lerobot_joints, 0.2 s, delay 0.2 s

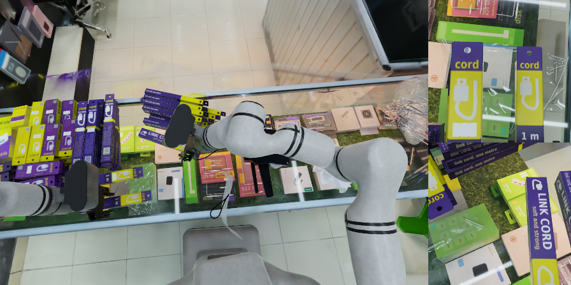R joints 93 83 -128 -70 -87 -70 182, 392 100 43, 18 43 -88, 93 -38 0, 45. L joints -26 -35 97 97 67 96 -120, 250 328 33, 0 -18 -98, -100 -9 1, 43. Camera 195 27 660, 32 -3 -95, -9 -100 0
{"right_j1.pos": 92.8, "right_j2.pos": 83.3, "right_j3.pos": -127.8, "right_j4.pos": -69.9, "right_j5.pos": -86.9, "right_j6.pos": -70.4, "right_j7.pos": 181.7, "right_grip.pos": 72, "left_j1.pos": -26.3, "left_j2.pos": -34.9, "left_j3.pos": 96.6, "left_j4.pos": 96.7, "left_j5.pos": 66.7, "left_j6.pos": 95.9, "left_j7.pos": -119.6, "left_grip.pos": 70}

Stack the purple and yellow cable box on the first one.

{"right_j1.pos": 92.9, "right_j2.pos": 83.3, "right_j3.pos": -127.7, "right_j4.pos": -69.8, "right_j5.pos": -86.7, "right_j6.pos": -70.5, "right_j7.pos": 181.6, "right_grip.pos": 74, "left_j1.pos": -28.1, "left_j2.pos": -32.6, "left_j3.pos": 95.3, "left_j4.pos": 94.5, "left_j5.pos": 64.3, "left_j6.pos": 98.6, "left_j7.pos": -119.5, "left_grip.pos": 70}
